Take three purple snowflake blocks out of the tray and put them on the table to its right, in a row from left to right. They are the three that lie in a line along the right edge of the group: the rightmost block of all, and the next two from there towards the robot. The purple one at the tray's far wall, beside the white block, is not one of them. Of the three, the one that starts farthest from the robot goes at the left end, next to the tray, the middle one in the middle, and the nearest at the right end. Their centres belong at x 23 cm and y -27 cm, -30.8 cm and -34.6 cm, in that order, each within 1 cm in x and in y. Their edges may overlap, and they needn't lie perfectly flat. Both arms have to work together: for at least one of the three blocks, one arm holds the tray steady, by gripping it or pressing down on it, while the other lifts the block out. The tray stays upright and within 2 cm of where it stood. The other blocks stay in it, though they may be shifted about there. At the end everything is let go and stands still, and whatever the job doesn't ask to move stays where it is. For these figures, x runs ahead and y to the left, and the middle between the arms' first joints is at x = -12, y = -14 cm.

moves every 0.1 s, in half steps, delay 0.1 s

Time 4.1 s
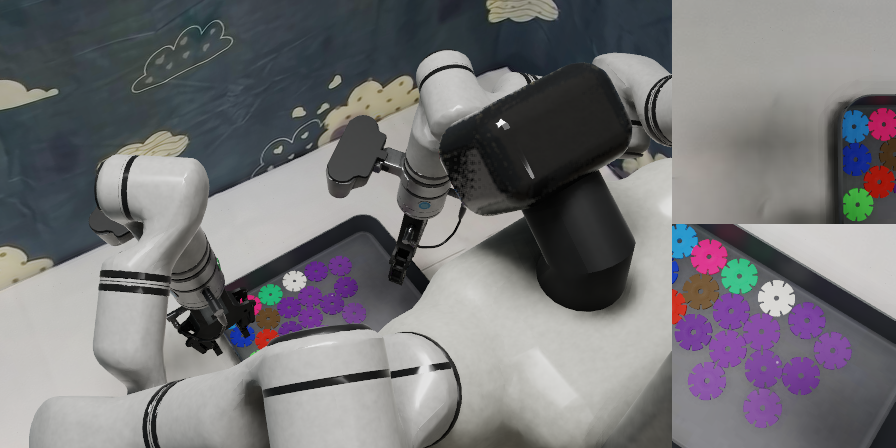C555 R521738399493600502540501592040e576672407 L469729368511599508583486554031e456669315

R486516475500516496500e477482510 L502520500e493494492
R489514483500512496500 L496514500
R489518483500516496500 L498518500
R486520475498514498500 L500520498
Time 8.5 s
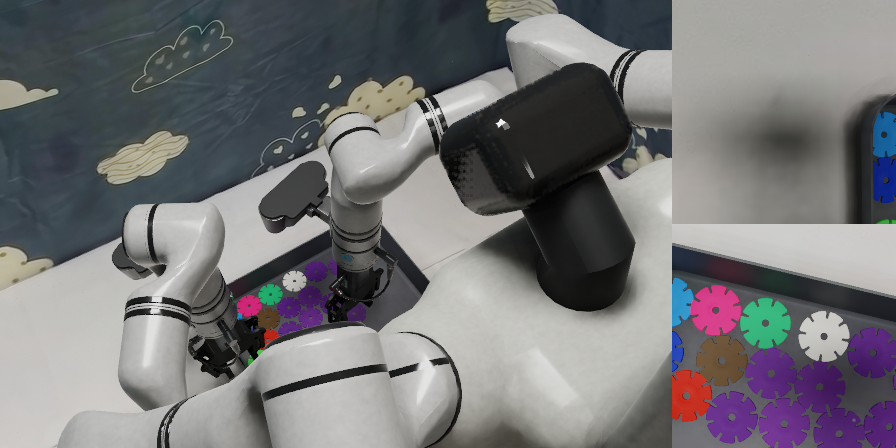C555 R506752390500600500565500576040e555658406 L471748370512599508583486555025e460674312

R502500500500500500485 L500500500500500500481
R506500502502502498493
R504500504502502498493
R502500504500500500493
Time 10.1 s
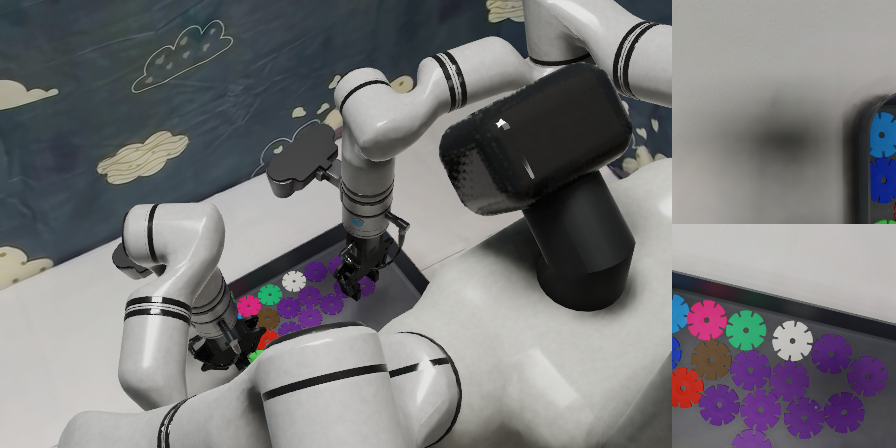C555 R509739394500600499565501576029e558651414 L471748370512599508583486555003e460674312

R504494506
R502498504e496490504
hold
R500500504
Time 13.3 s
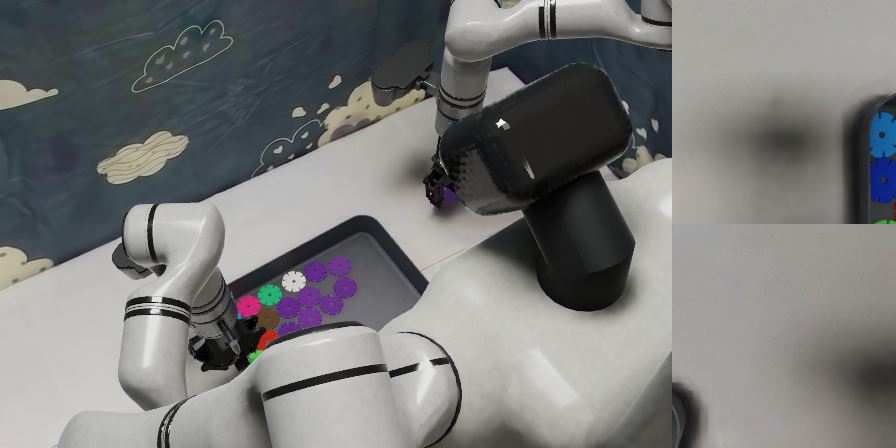C555 R539748436500600500565501576029e589650426 L471748370512599508583486555003e460674312

R504512504
R502514502
R502516500
R500514498
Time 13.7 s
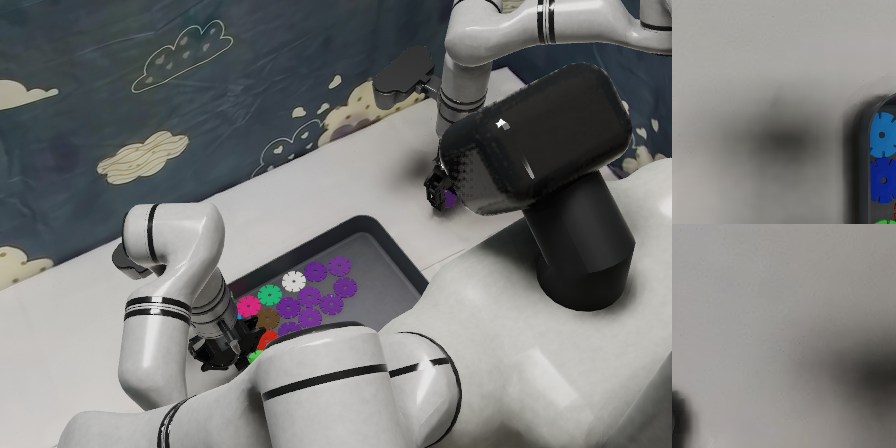C555 R540750437500600500565501576029e589651426 L471748370512599508583486555003e460674312

R502508500
R502504500
hold
hold
R500500500502500498514
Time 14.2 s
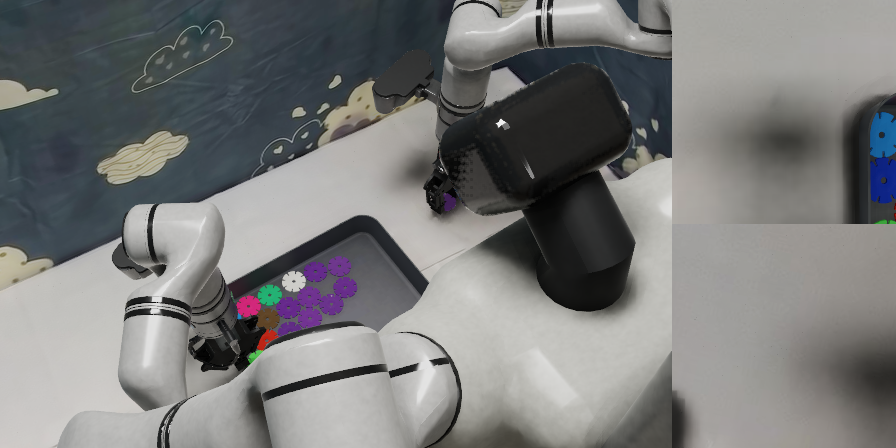C555 R540751437500600500565501576029e589652425 L471748370512599508583486555003e460674312

R500498498500500500511
R496482496500498500508
R496466494
R480452479502508502500
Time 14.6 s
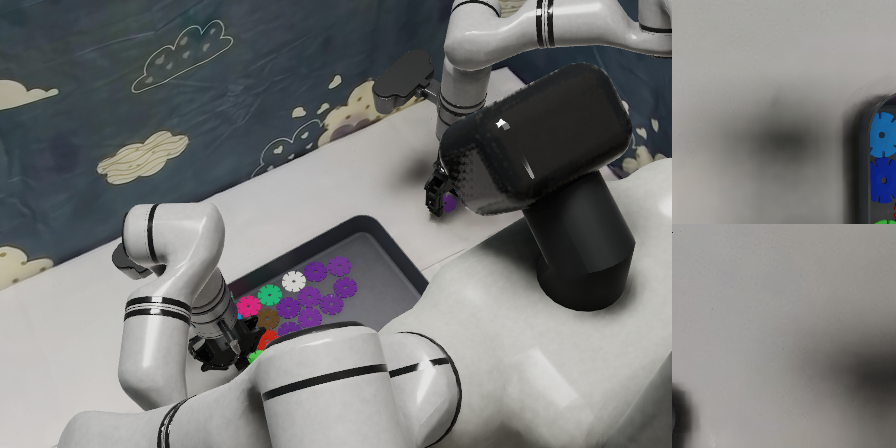C555 R540750436500600500565500576040e588651426 L471748370512599508583486555003e460674312

R469448464502516502500
R460458455504520502500
R458468453506526502500
R467480458504518502500
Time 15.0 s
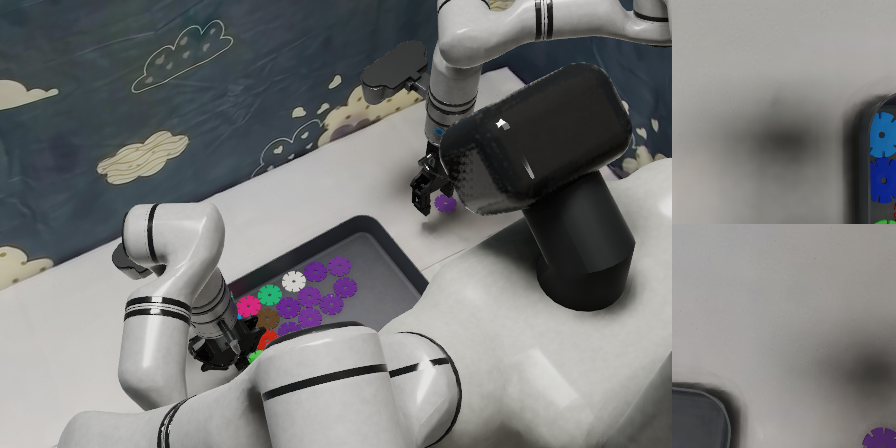C555 R534741428500600502575499566040e586649427 L471748370512599508583486555003e460674312

R465488459504516504500
R460490451504524504500
R464492455502518502500
R466496454504518502500e460522477
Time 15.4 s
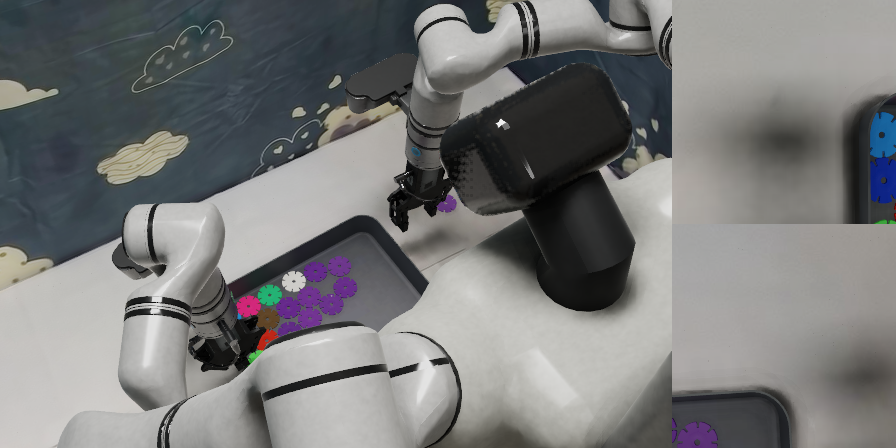C555 R527738419498600505585499553040e579651424 L471748370512599508583486555003e460674312

R460498449506524502500e452528470
R462500449502516502500
R462504453504518502500
R460508451506526504500
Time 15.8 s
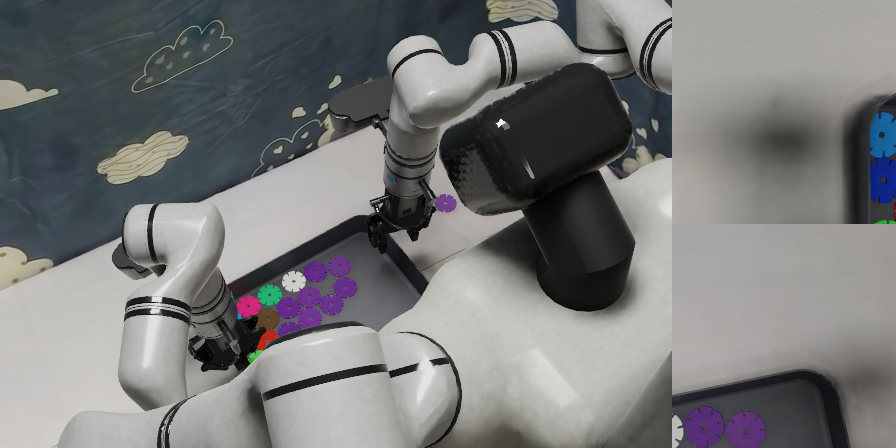C555 R520738410498600508592498539040e571655419 L471748370512599508583486555003e460674312

R466508450502516504500
R471510460502516502500
R473514466504520500500
R471512460504514502500
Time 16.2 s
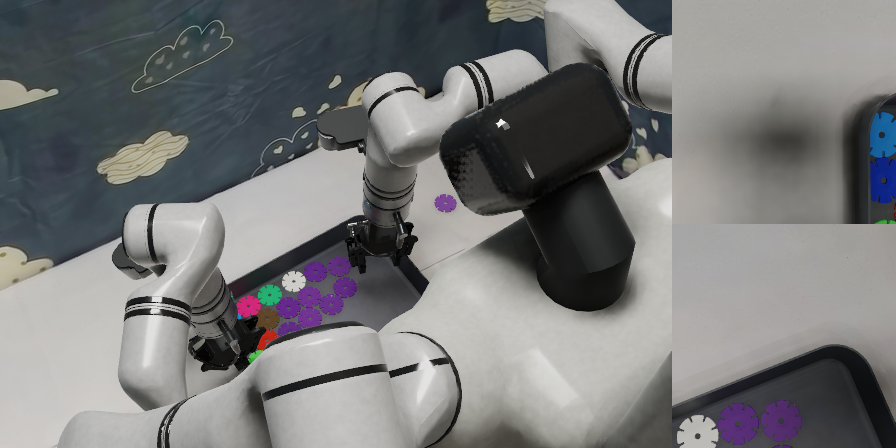C555 R513741402498599511597499523040e563658413 L471748370512599508583486555003e460674312

R478510470502512502500
R484510477502508500500e475490488
R487510483e477484494
R487508485500502500500
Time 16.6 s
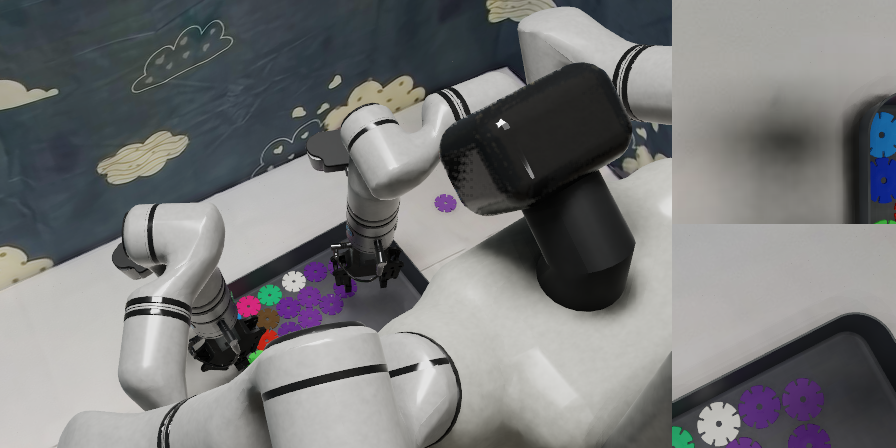C555 R509743396499599513599499515040e558658409 L471748370512599508583486555003e460674312

R491508489
R491508487500502502500
R491508489502504502500
R491508489e482482497
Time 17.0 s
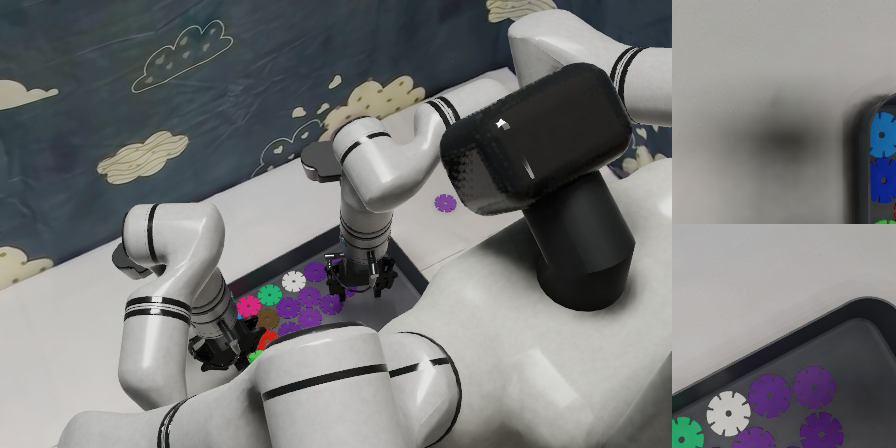C555 R508745394498599513599500513040e555657407 L471748370512599508583486555003e460674312

R493504490e482476503
R494498498
R498498504
hold
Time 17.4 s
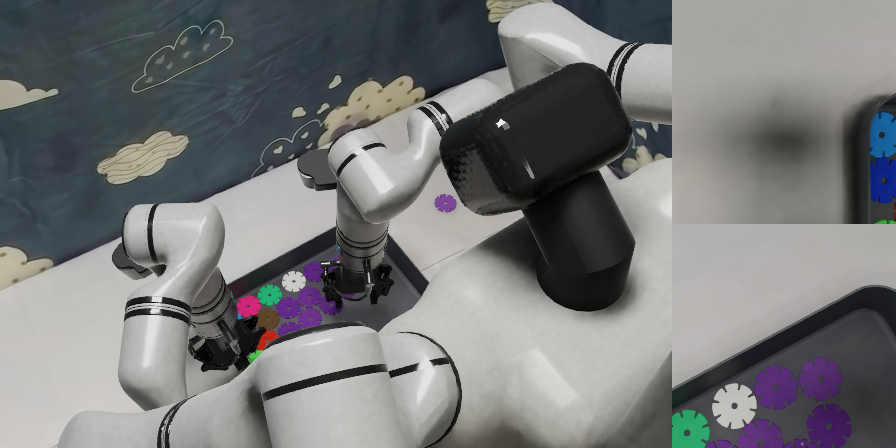C555 R507746393498599514599500513040e553655407 L471748370512599508583486555003e460674312

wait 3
R491506519
R487510533
R487508537
R488506525
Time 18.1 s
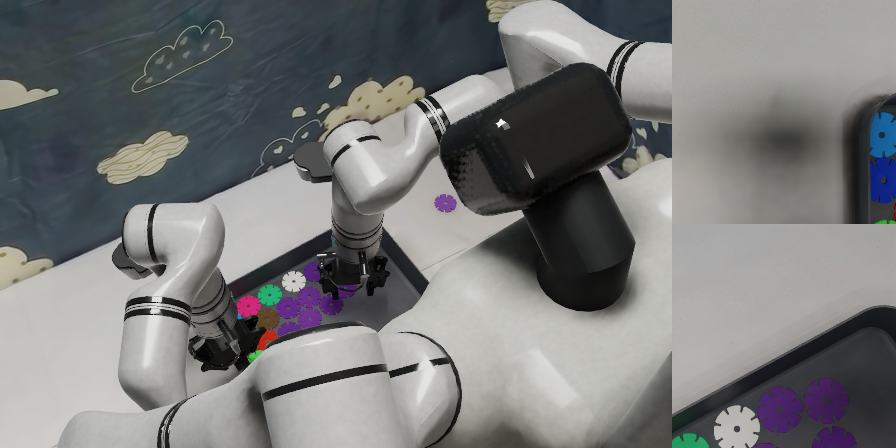C555 R505747397499599514599500513040e553655407 L471748370512599508583486555003e460674312

R491508519
R493510513e492486503
R495512508e492486503
R493508511
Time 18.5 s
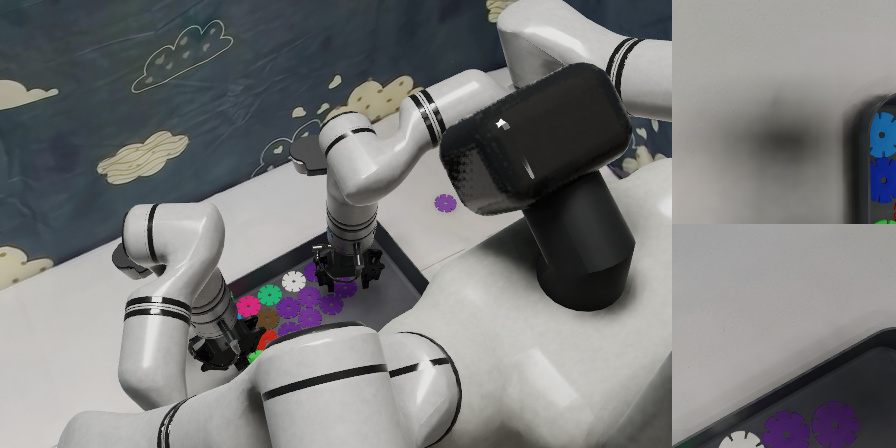C555 R504749401498599514599500513040e553653408 L471748370512599508583486555003e460674312

R496506506
R500510500
R500514498
R500512498
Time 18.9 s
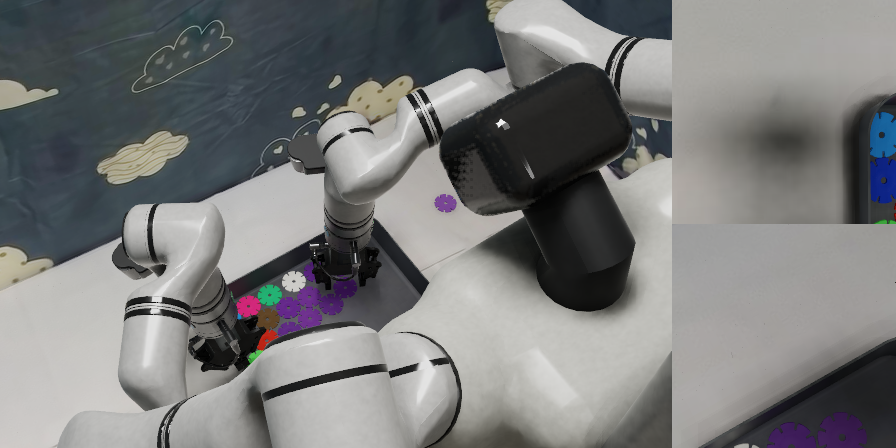C555 R503751402498599514599500512040e552653407 L471748370512599508583486555003e460674312

R500506500e494492500
R500504500e494490502
R500504500
R500504500
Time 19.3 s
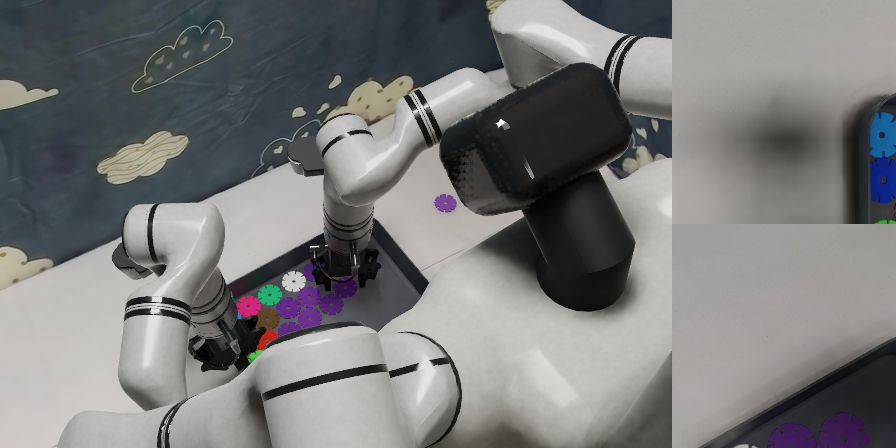C555 R503752402498599514599500513040e551652407 L471748370512599508583486555003e460674312

R500504500
R502504500
R502504500
R500504498
R500504498
R502504500
R502504500
R500504498
R500504498
R502504500500502500482
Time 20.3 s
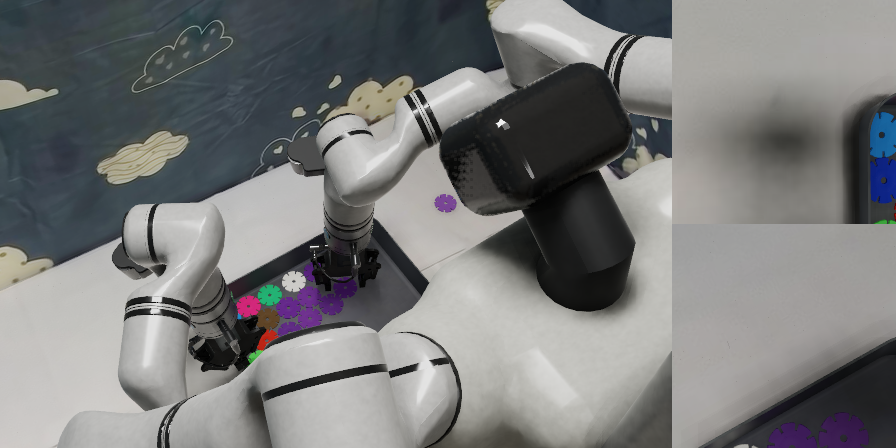C555 R503752402498599514599500513040e551652407 L471748370512599508583486555003e460674312

R502504500500502500482
R500504498498500500487
R500504498498500500493
R500504498500500500493
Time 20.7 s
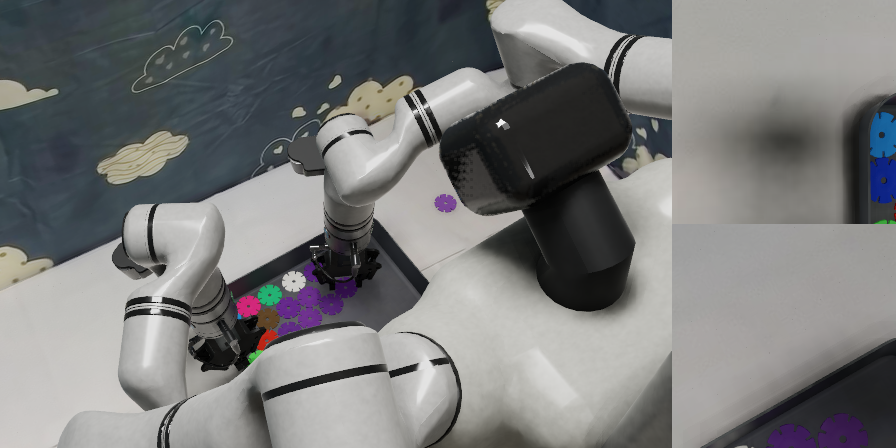C555 R503752402498599514599500512029e551652407 L471748370512599508583486555003e460674312

R500504498500500500493
R500484498
R500464498
R515436517
